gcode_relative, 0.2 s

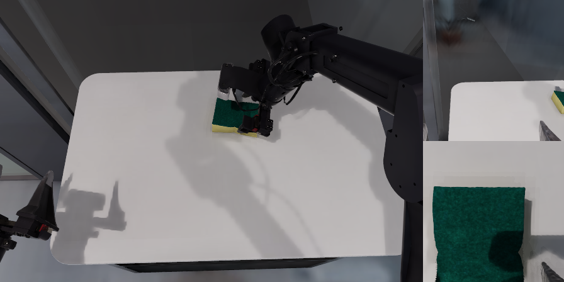R 440 -106 41, 7 40 -91, 98 -17 -1, 87. L 245 258 194, 97 -22 -9, -20 -97 14, 88. Camera 74 -20 641, 44 -1 -90, -3 -100 0

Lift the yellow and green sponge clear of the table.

T1 G91 G1 X0.1 Y2.1 Z-5.9
